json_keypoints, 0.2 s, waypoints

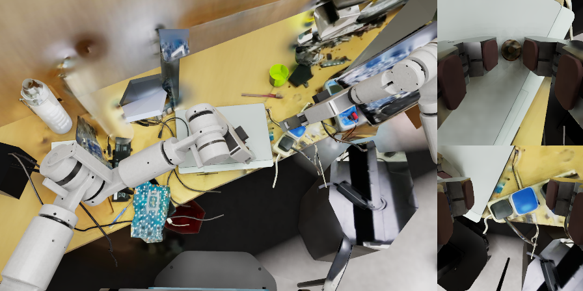R 597 -253 169, 24 29 -93, 51 -85 -14, 101. L 540 -97 34, 18 -29 -94, -85 -52 0, 38. Camera 73 -18 1241, 37 1 -93, 2 -100 0
{"right": {"points": [568.9, -288.4, 279.9, 566.1, -202.0, 177.0, 628.4, -304.3, 160.4]}, "left": {"points": [518.5, -61.6, 146.7, 514.9, -111.8, 34.0, 564.5, -81.6, 34.0]}}

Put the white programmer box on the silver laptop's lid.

{"right": {"points": [568.4, -287.5, 280.0, 566.2, -201.7, 176.6, 628.2, -304.4, 160.8]}, "left": {"points": [518.5, -62.6, 148.9, 507.8, -116.0, 36.1, 569.4, -79.2, 35.7]}}
